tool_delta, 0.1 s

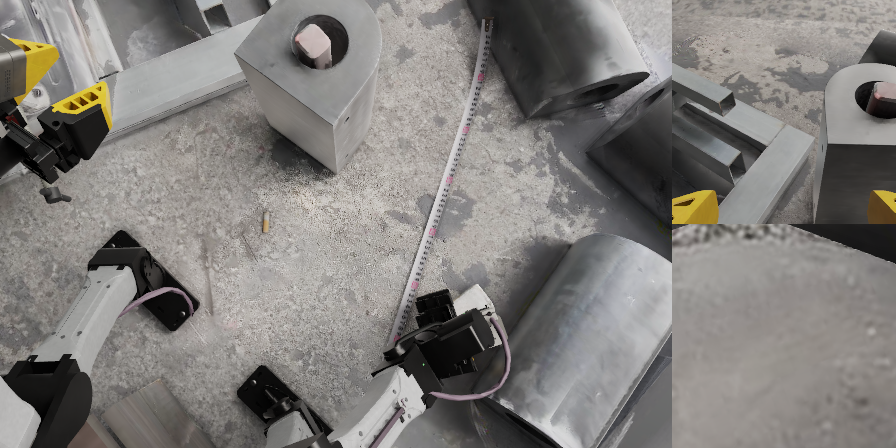R 207 896 -86, 46 87 16, 32 1 -95, 84. L -248 451 188, 53 36 77, 82 0 -57, 57. Camera 915, 0 99 11, 100 0 0

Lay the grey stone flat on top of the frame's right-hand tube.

R516499492500505500458 L500500500500500500501
